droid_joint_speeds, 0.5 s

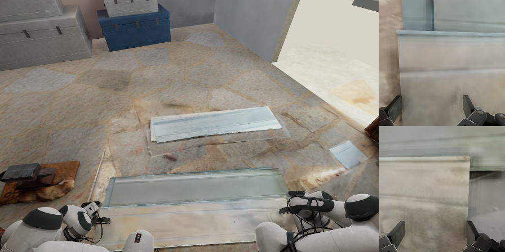R joints -86 50 23 -128 -33 164 -37, 293 -596 27, 10 21 -97, 2 -98 -20, 89. L joints 82 50 -21 -128 25 165 42, 297 601 25, 10 -21 -97, -2 -98 21, 89. Camera -51 62 1292, 68 -4 -73, -6 -100 0

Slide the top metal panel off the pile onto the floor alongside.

[-0.06, -0.03, -0.04, -0.07, -0.03, 0.04, -0.04, 0.00, 0.07, -0.03, 0.03, -0.07, 0.03, 0.03, 0.05, 0.00]
